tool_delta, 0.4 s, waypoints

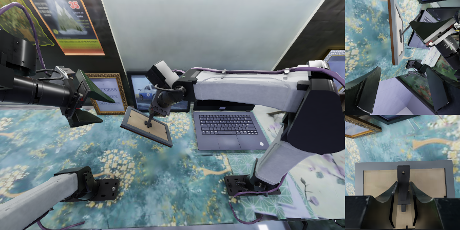R -76 402 337, -41 78 47, 85 52 -11, 19. L -213 287 249, 50 72 49, 63 -69 36, 80. Camera 555, 1 78 63, 100 -1 0

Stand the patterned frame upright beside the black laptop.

R516474484511504505481 L500500500500500500501
